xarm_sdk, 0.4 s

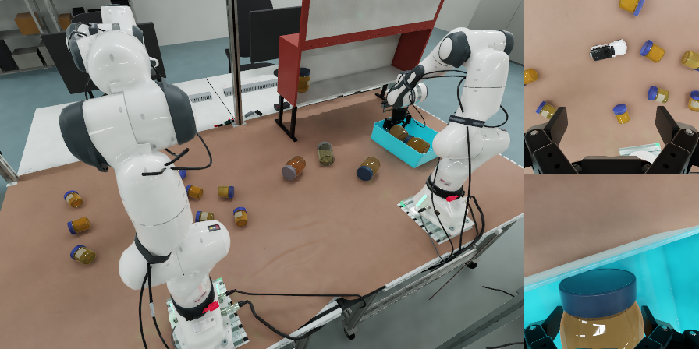R 467 -769 42, -8 -12 -99, -23 -96 14, 88. L 540 516 419, -5 7 -100, -24 -97 -6, 88. Camera -399 491 950, 66 -31 -69, -42 -91 1
right.set_servo_cartesian([466.7, -769.0, 42.1, 172.0, 2.9, -13.8])
right.set_gripper_position(850)
left.set_servo_cartesian([540.0, 515.5, 418.6, -176.7, 3.5, -13.6])
left.set_gripper_position(850)

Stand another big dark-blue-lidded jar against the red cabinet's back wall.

right.set_servo_cartesian([473.1, -777.0, 37.4, 170.9, 2.2, -13.1])
